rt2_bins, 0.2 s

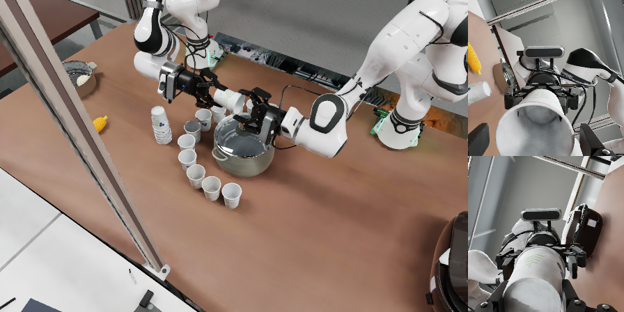R 492 -37 372, -1 100 -1, 34 0 -94, 56. L 492 18 370, 1 -100 0, -34 0 94, 89. Camera 1142 422 1090, -51 -33 -80, -53 85 -1

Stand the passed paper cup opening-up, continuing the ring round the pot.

0 128 128 128 128 128 128 210 128 127 128 128 129 128 114
